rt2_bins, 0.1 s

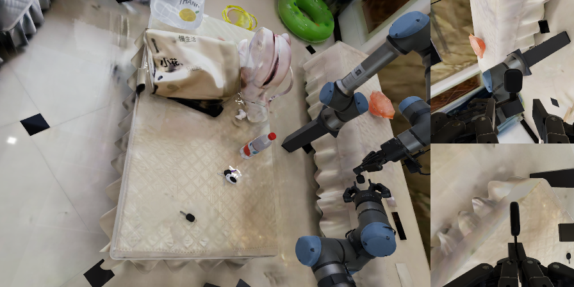R 2 -20 324, 7 41 -91, 14 90 42, 3. L -14 41 347, -13 -88 -45, 46 35 -82, 42. Camera 544 692 945, -6 -53 -84, -77 -52 38

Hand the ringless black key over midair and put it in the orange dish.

0 128 128 128 128 128 128 255 135 136 135 133 129 132 133
